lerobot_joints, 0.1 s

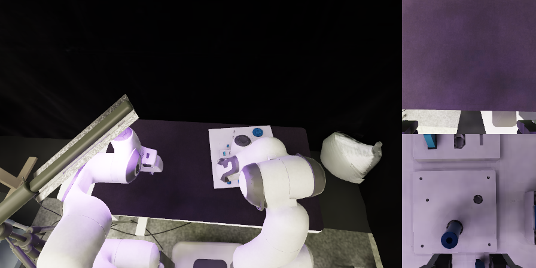R joints 5 14 3 -146 -4 160 53, 448 -189 76, 0 -1 -100, 6 -100 1, 30. L joints -1 -39 0 -159 1 120 46, 328 243 305, 0 1 -100, -5 -100 -1, 78. Camera -102 -42 1215, 56 3 -83, 2 -100 -3
{"right_j1.pos": 4.9, "right_j2.pos": 14.1, "right_j3.pos": 2.6, "right_j4.pos": -146.1, "right_j5.pos": -4.1, "right_j6.pos": 160.1, "right_j7.pos": 52.6, "right_grip.pos": 39, "left_j1.pos": -0.9, "left_j2.pos": -38.9, "left_j3.pos": -0.4, "left_j4.pos": -158.6, "left_j5.pos": 0.7, "left_j6.pos": 119.6, "left_j7.pos": 45.9, "left_grip.pos": 100}

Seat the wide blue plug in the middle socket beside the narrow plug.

{"right_j1.pos": 2.5, "right_j2.pos": 10.4, "right_j3.pos": 3.9, "right_j4.pos": -152.3, "right_j5.pos": -1.7, "right_j6.pos": 163.0, "right_j7.pos": 48.6, "right_grip.pos": 38, "left_j1.pos": -0.9, "left_j2.pos": -38.9, "left_j3.pos": -0.4, "left_j4.pos": -158.6, "left_j5.pos": 0.7, "left_j6.pos": 119.6, "left_j7.pos": 45.9, "left_grip.pos": 100}
